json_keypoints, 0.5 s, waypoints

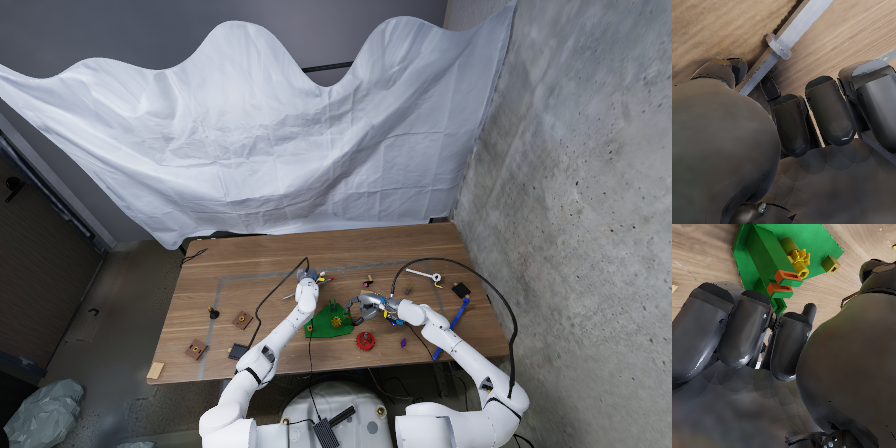R 446 -97 144, -34 55 -77, -94 -23 25, 51, tips -75 -136 221, -75 -199 222, -31 -144 124, -10 -148 122, 4 -150 111. L 679 67 8, -2 6 -100, 92 39 0, 16, tips -47 147 223, -46 173 224, -23 143 133, -4 147 129, 11 154 117. Camera -90 -40 1311, 67 -1 -75, -6 -100 -3
{"right": {"points": [486.7, -163.0, 236.6, 479.9, -89.4, 135.6, 412.9, -105.6, 153.4], "thumb": [-74.7, -135.8, 221.0], "index": [-74.9, -199.3, 222.2], "middle": [-31.4, -144.0, 124.2], "ring": [-9.9, -148.1, 121.5], "little": [4.2, -149.6, 110.6]}, "left": {"points": [682.1, 60.7, 127.8, 696.3, 74.4, 8.1, 662.6, 60.3, 8.0], "thumb": [-47.2, 147.4, 223.2], "index": [-46.4, 173.1, 223.6], "middle": [-22.8, 143.3, 133.1], "ring": [-3.6, 147.1, 129.3], "little": [10.5, 154.5, 117.4]}}

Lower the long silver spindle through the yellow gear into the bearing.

{"right": {"points": [486.8, -163.1, 236.5, 479.6, -89.5, 135.6, 413.1, -105.5, 153.4], "thumb": [-75.0, -135.2, 221.0], "index": [-75.2, -200.0, 222.2], "ring": [-9.9, -148.0, 121.6]}, "left": {"points": [681.6, 60.7, 126.0, 688.0, 71.2, 6.2, 669.6, 63.5, 6.2], "thumb": [-44.3, 152.1, 220.5], "index": [-44.1, 167.4, 220.7]}}
